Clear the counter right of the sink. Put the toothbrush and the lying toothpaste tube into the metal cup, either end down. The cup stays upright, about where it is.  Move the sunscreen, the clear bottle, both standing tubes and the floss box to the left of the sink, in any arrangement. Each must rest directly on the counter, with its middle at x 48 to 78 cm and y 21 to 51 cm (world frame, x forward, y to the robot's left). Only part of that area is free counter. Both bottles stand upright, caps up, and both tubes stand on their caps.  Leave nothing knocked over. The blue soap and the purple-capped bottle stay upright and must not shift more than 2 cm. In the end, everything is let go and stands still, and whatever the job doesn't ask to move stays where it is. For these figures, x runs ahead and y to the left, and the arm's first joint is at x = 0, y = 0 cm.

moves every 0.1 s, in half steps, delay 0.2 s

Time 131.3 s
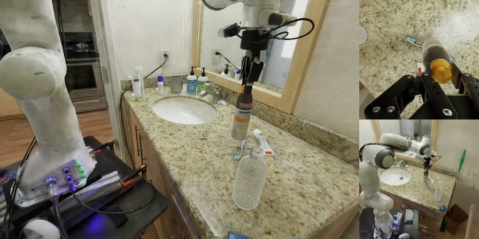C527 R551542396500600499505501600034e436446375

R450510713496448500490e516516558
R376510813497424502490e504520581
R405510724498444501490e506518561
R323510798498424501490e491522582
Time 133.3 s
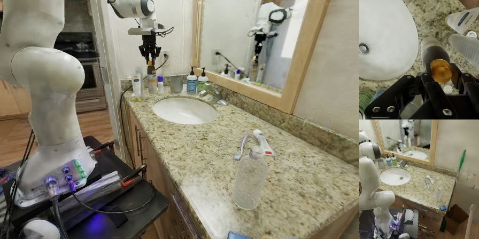C527 R458544520501600500411501546034e426452406

R500504504
hold
R496498500
R495496499
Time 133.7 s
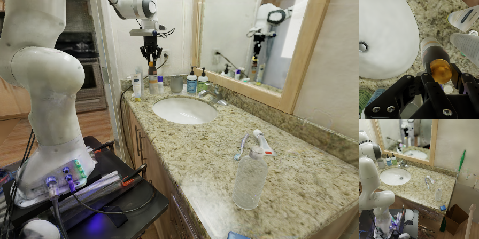C527 R459545521500600499410500544034e426453408

R495498499
R496498498
R496498498
R498498497
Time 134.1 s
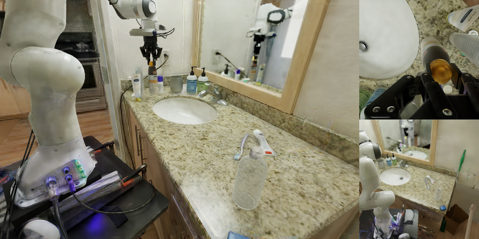C527 R459545521500600499410501544034e426453408

R498498497
R498498497
R498498497
R498498497
R498498497
hold
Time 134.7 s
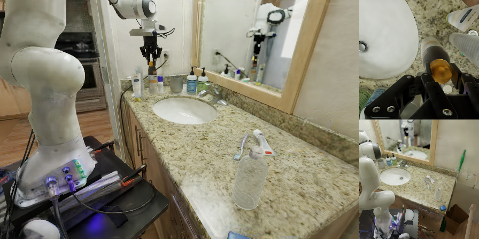C527 R459545521500600499410500544034e426453408

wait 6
R492506526502500499490
R484508556
R481512581505500497490
R481520605
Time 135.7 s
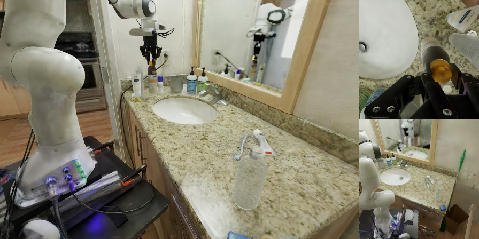C527 R458544521500600499410500544034e426454408

R484528619
R490534620
R500544595
R509550569
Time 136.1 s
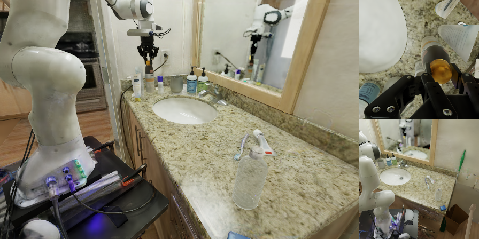C527 R452545531500600502410499543034e426457414

R516546546
R519536533
R518524527501502495490
R517516525501502495490
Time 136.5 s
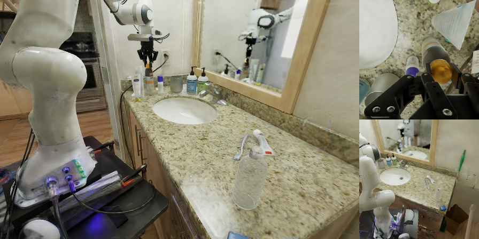C527 R451552539499600501410499543034e428463421

R516510523503502494529
R516510523503502494529
R514508524503502494529
R514510524502502496521
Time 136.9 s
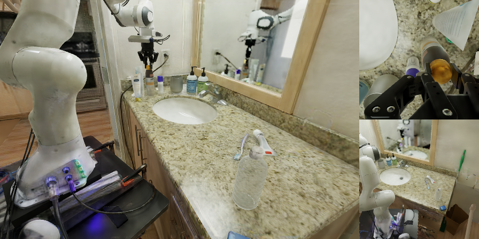C527 R451553539499600501410499543038e428464422

R509490511502504496512
R502470499502504499500
R500444496501504502508
R498422492500502500508
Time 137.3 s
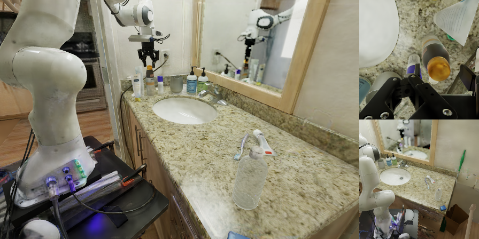C527 R452552540501600502410500544063e428464422

R497434490498502501507
R494456490
R492482491
R492500491
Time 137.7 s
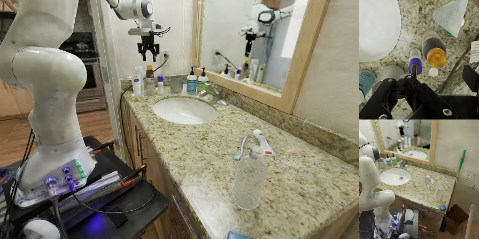C527 R453543540502600503410500545071e427463421

R493504492
R493504492
R494504494
R496502498
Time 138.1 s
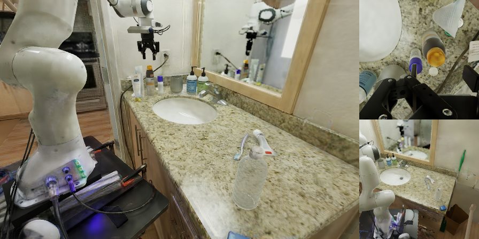C527 R452541540501600503411500545071e427462420

hold
hold
hold
hold
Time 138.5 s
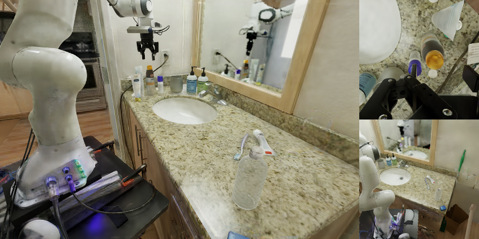C527 R452541539501600502411500545071e427462420

hold
hold
hold
R512504497499504503500e505502501
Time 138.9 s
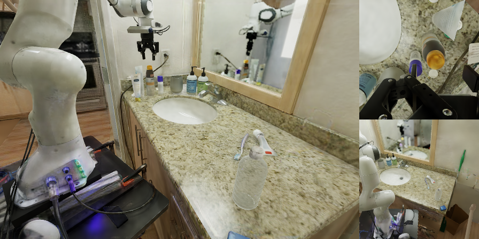C527 R452541539501600502411500545071e428462420

R552512486501520506500e519502496
R611526464500542512500e540504488
R677540434501568518500e564504478
R739556398503592524500e584504464
R685546416502572520500e563502469
R706552389505588520500e570500456
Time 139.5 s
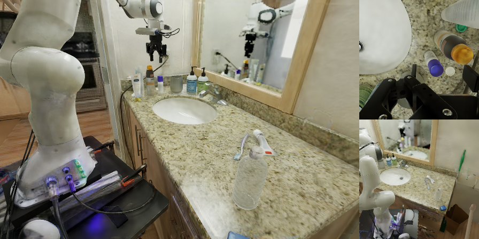C527 R468545533495600501423495564071e433463419

R727558357504608523500e574498445
R671546385505588516500e553496452
R709554334505604520500e565496436
R727560287505626525500e569496417
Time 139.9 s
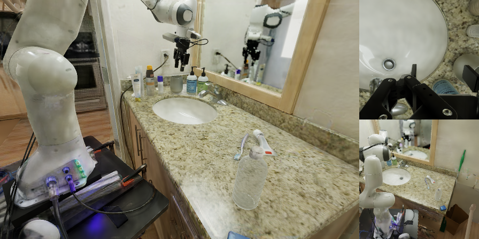C527 R498551518486599506455488589071e445464414

R669546330505600520500e549494434
R690552278507614524500e555496416
R689554239508630525500e552496404
R637542300506602518500e533494427
